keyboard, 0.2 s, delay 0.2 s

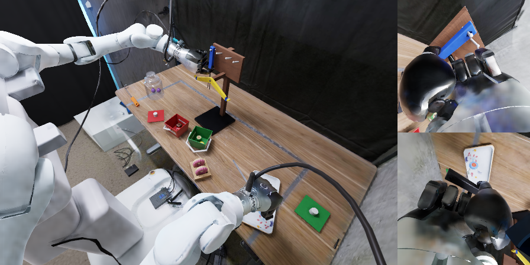R 181 559 195, 20 98 7, -93 22 -31, 22, tips -21 -145 243, -21 -179 244, -5 -142 145, 21 -138 143, 37 -147 131. L 53 421 798, 83 24 51, 53 -2 -85, 23, tips -41 151 229, -42 185 228, -20 154 132, 0 156 130, 15 166 116. Camera 750, -1 76 65, 100 1 0

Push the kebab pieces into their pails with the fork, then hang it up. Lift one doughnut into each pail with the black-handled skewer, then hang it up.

R> x22 L> r2
